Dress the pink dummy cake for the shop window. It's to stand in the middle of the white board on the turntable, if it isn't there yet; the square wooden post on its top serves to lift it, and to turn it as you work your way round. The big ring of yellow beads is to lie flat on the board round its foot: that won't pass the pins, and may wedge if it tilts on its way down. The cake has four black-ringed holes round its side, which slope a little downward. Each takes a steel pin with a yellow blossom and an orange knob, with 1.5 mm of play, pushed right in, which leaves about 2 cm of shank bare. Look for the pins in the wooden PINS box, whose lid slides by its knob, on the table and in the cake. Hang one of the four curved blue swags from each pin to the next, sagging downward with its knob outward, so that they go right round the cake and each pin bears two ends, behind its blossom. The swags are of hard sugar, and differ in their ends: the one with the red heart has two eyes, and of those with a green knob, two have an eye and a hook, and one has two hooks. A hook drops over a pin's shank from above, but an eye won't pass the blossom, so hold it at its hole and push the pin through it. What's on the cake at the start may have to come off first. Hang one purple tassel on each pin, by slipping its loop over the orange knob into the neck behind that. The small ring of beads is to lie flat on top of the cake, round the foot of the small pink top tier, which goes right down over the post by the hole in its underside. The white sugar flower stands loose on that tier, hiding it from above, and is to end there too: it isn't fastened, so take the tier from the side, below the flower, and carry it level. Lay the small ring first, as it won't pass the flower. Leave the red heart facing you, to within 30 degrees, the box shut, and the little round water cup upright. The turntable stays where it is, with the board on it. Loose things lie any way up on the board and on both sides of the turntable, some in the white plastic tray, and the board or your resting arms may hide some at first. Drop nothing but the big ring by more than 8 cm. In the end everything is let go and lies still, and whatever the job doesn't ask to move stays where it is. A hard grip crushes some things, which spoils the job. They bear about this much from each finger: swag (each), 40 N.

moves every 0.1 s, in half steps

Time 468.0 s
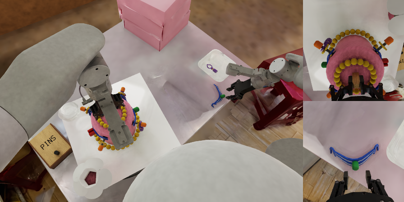C566 R590713357456589510522500598037e636604290 L471643307499600499413499451014e441550241

R480540503 L499484502
R487528502 L500484504
R489522499 L499486506503484499490
R491520500 L502490505503468499490
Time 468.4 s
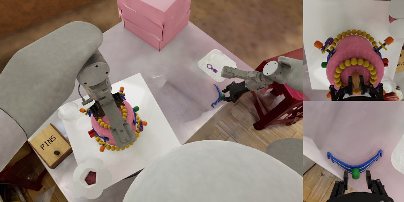C566 R587718358456589509521500598037e634606294 L472641306500600499417500444014e442549240

R491520500 L497492505502462501490
R491516500 L496494503502466501490
R494510499 L496494503502480501490
R498506499500500500469 L498492504502478501490
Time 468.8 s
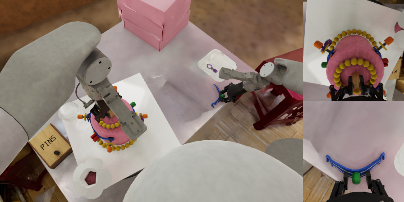C566 R586721358456589509521500598031e633608295 L472641306500600499431499427014e443548240

R501502498500500500469 L498492504502466501490
R501502498500500500479 L498492504502464501490e492502498
R501502498500500500491 L496494503502464501490e488506498
R501502498500500500491 L503494504501464498490
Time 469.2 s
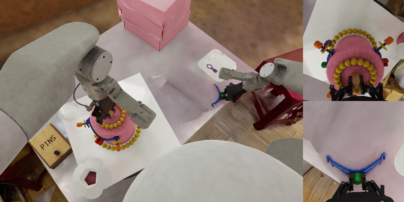C566 R586721358455589509521500598015e633608295 L471641306500600499450499413014e443548239

R501502498500500500491 L503494504501464498490
L497492505502464501490
L497492505504464502490
L498494504502464501490e488504498
